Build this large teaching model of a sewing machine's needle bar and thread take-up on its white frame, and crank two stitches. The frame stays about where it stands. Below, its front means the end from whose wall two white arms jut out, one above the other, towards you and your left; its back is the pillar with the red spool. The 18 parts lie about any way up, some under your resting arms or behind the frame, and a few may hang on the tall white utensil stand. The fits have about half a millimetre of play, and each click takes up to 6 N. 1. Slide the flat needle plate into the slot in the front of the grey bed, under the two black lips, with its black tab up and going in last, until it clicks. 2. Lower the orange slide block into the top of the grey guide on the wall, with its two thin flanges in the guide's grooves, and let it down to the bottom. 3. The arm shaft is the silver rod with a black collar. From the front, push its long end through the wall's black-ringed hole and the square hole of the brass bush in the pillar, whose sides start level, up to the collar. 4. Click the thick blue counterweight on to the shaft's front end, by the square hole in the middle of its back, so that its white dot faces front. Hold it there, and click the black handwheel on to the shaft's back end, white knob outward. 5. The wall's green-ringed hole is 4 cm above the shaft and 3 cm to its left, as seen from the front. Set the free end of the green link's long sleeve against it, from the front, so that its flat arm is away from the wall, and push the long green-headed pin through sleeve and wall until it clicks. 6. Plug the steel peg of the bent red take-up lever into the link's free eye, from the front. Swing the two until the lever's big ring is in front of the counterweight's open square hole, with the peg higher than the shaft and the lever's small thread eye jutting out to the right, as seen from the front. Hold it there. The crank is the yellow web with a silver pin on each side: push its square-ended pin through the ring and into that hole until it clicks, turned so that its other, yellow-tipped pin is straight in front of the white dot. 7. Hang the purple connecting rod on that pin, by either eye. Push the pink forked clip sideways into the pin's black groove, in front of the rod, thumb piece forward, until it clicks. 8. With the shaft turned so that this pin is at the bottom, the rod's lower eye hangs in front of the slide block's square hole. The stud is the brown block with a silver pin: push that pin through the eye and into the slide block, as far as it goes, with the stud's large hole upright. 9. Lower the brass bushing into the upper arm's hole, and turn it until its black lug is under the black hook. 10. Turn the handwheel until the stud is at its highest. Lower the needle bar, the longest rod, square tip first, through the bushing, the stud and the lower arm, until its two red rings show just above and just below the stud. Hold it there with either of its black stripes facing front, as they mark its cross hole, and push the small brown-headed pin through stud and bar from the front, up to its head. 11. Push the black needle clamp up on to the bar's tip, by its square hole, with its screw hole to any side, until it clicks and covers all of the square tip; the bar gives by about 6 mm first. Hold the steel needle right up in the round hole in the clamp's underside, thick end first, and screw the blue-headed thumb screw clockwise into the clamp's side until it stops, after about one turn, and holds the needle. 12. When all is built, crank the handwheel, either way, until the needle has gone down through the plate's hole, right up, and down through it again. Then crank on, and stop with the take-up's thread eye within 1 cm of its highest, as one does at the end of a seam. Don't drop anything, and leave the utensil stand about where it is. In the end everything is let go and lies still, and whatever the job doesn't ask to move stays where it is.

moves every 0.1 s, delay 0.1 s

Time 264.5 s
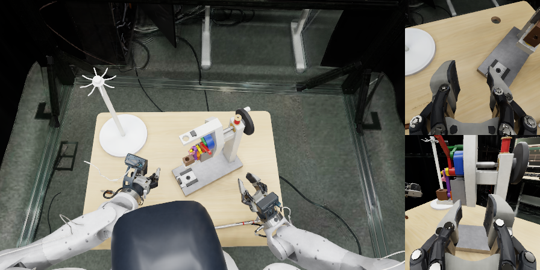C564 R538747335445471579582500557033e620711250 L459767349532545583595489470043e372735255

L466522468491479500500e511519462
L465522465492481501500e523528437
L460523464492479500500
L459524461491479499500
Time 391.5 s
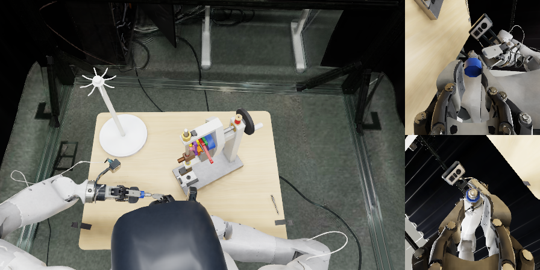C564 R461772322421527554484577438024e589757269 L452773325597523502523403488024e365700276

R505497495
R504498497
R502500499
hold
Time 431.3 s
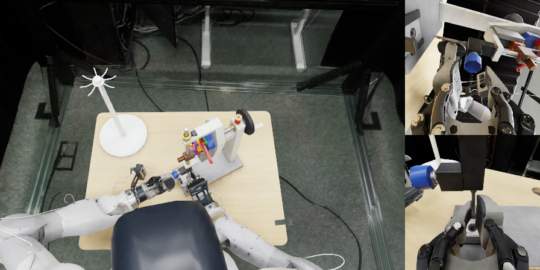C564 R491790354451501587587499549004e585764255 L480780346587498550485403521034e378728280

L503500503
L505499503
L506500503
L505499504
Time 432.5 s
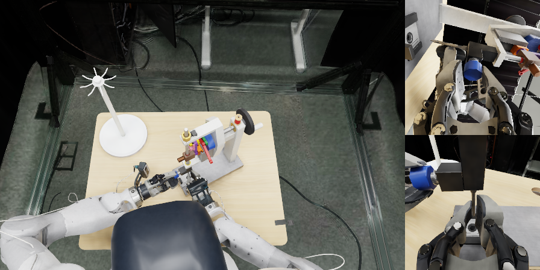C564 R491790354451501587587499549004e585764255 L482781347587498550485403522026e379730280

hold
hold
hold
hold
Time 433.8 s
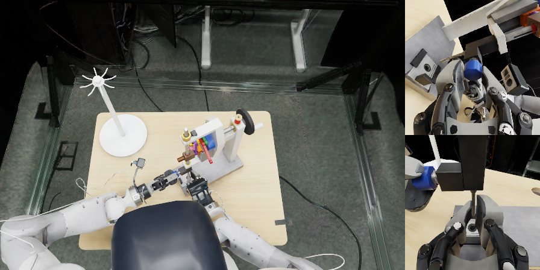C564 R491790354451501587587499549004e585764255 L482781348587498550519409463026e379730280

L500498500525499515490
L500498500525499515490
L501498500525499515490
L501499500526500515490
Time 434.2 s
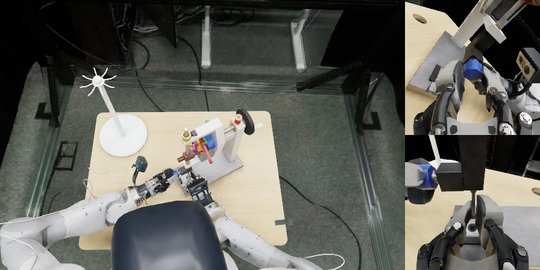C564 R491790354451501587587499549004e585764255 L482780348586499550540440430026e379731279

L501499500526500515490
L501499500525500515490
L501499500525500515490
L501498500526500515490
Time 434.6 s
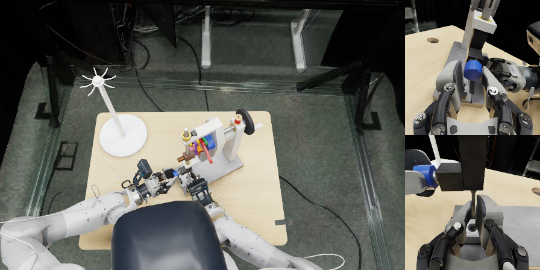C564 R491790354451501587587499549004e585764255 L482780348586499550548475416026e379730280

L501499499526499515490
L502499499526499515490
L502499499525500516490
L502499499526500516490
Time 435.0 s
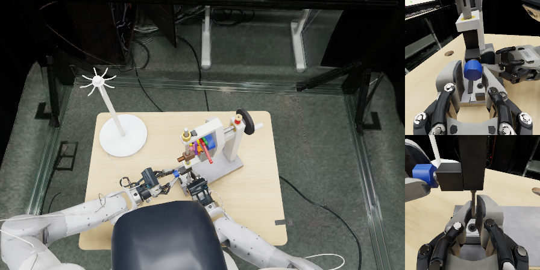C564 R491790354451501587587499549004e585764255 L482780349586499551550525417026e380729281

L501499499526500515490
L501500499525500515490
L502500499525500516490
L502499499526500516490
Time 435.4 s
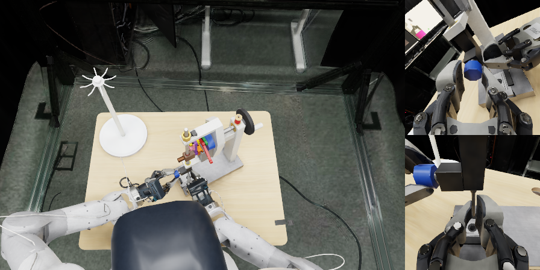C564 R491790354451501587587499549004e585764255 L483779349586499551540564435026e380728283

L501499499526500516490
L501500499525500516490
L502500499525500515490
L502500499525500515490
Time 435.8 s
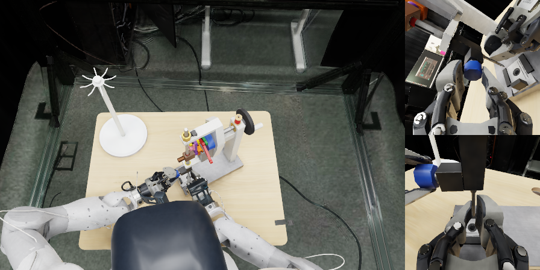C564 R491790354451501587587499549004e585764255 L483779348586498552525589461026e381726286

L501500500525500516490
L501500500514501509490
L501500500504501502490e499503496
Le498504495
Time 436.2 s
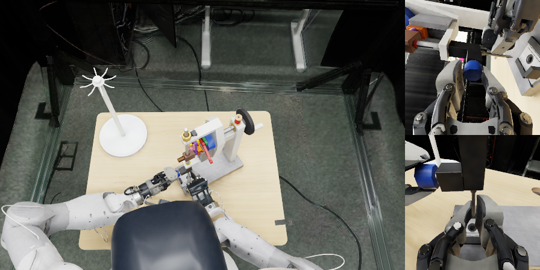C564 R491790354451501587587499549004e585764255 L483779348586498551510599487026e382724288

hold
hold
L501500499500500500514
L501500499500500500512
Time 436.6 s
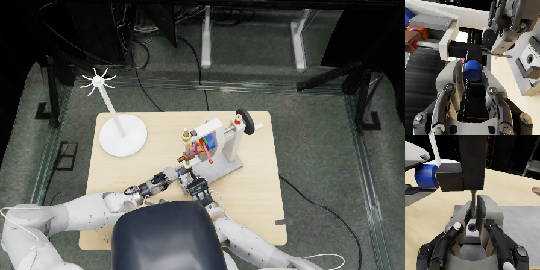C564 R491790354451501587587499549004e585764255 L483779348586498551510599487026e382725287

L501500499500500500510
hold
hold
hold
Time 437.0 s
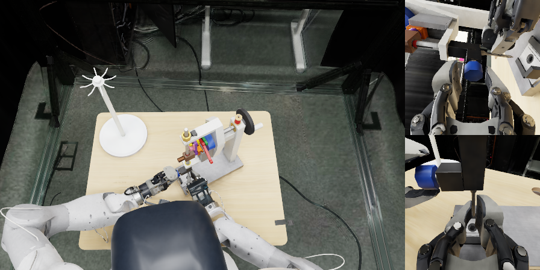C564 R491790354451501587587499549004e585764255 L483779348586498551510599487036e382725287

hold
L500500499494501497500
L500500499488501493500
L499499500481500489500
L499500500476500485500
L499499500474501484500e497508489
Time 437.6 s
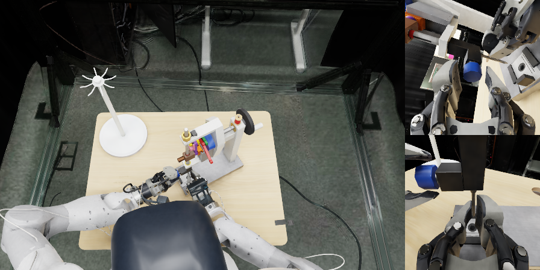C564 R491790354451501587587499549004e585764255 L483779348586499551524589461036e381726285

L499500501474501484500e497508489
L498498502474499483500
L498499501474500484500
L499499500474501484500
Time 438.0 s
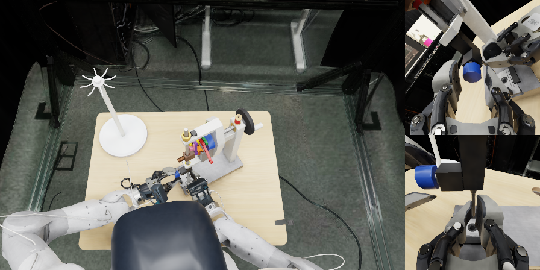C564 R491790353451501587587499549004e585764255 L483779348586499550540563434036e380729283

L498499501474500484500
L498500501474500484500
L499499500474500484500
L499499501474500484500
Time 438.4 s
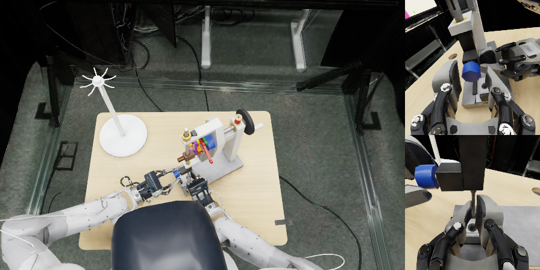C564 R491790353451501587587499549004e585764255 L483780348587499550549522416036e380730281

L499499501474500483500
L498500501474500483500
L499501500474500484500
L499500501473501484500
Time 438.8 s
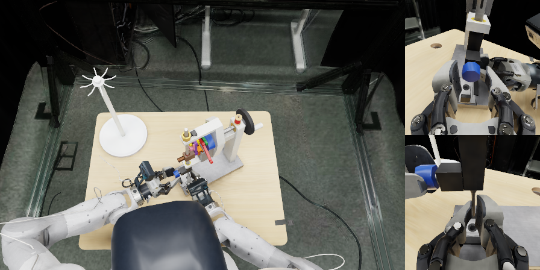C564 R491790354451501587587499549004e585764255 L483780348586498550548470417036e380731279

L499499500474501484500
L499500501474500485500
L499501500474500485500
L499499500474501484500
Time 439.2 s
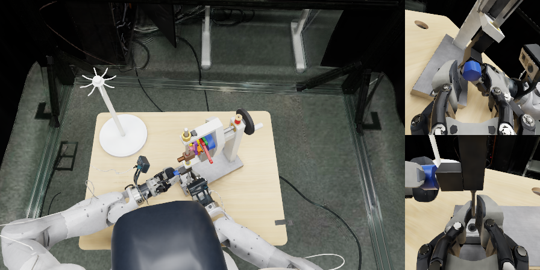C564 R491790354451501587587499549004e585764255 L483780348587499550537435434036e380732278

L499500501474501484500
L498501501474500484500
L499500501474500484500
L500501500474501484500
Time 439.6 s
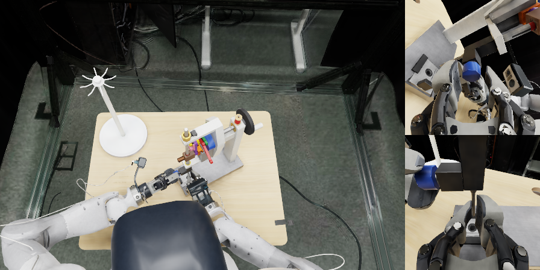C564 R491790354451501587587499549004e585764255 L483780348586498550515406471036e380732278

L501501499474501484500
L500500500474501485500
L500500500474501485500
L499500500486501491500
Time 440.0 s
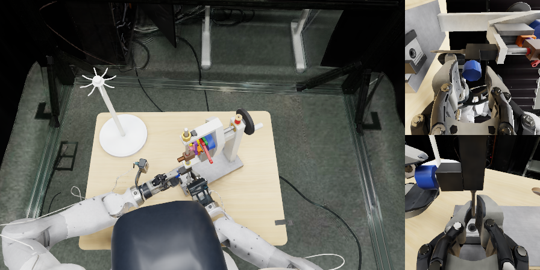C564 R491790354451501587587499549004e585764255 L483780348586498550494400505036e380732278

L499500500497500498500
L499501501499499500464
L500501501499500500464
L499501501500500500475
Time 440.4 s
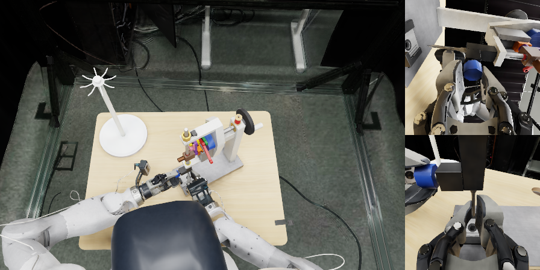C564 R491790354451501587587499549004e585764255 L484780348587497550489401513026e380732278

L499501501500500501475
L499501501500500501475
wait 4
L499501501506499504490
L499501501511499507490
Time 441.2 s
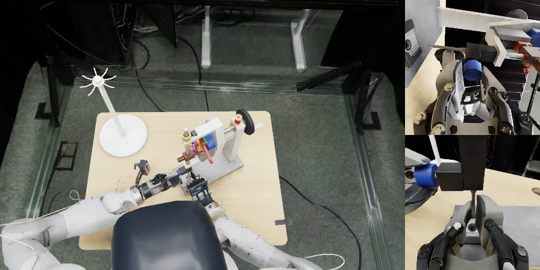C564 R491790354451501587587499549004e585764255 L483780348587498550492401509026e380732279

L500501501518499511490
L500501500524499515490
L500500501526499516490
L500500501526499516490
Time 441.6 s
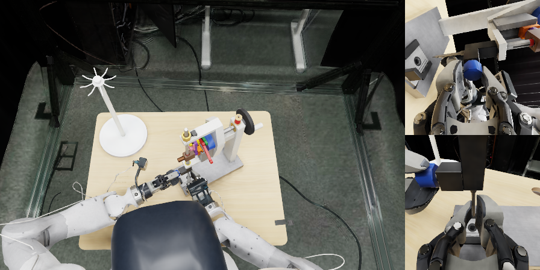C564 R491790354451501587587499549004e585764255 L484780348587498550509402481026e380732279

L500500501526499516490
L500500501526499515490
L500500501526499515490
L500499501526499515490
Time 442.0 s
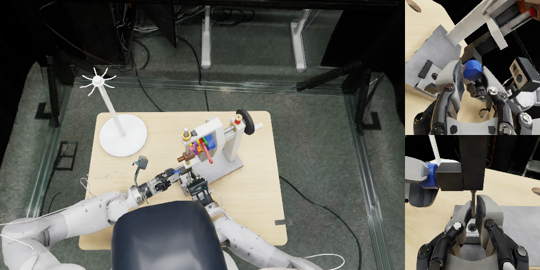C564 R491790353451501587587499549004e585764255 L484780348587498549532426441026e380732279

L500499501527499516490
L500499501527499516490
L500499501526499515490
L500499501526499515490
